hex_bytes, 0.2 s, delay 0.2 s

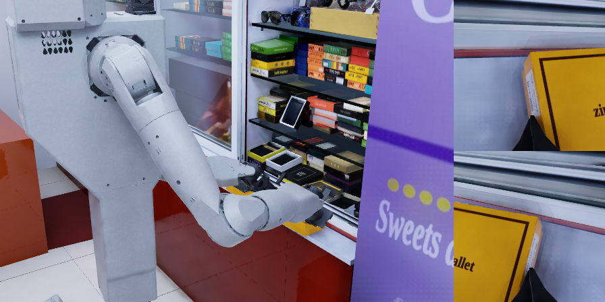R 312 839 1583, 27 73 63, 76 24 -60, 0. L 222 846 1693, 67 73 16, 45 -23 -86, 0. Base. Camera 883, 0 34 94, 100 0 0

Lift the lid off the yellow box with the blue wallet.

8537E57AF8058047FAFFF8538357AC7EF8077F2FFF800800800
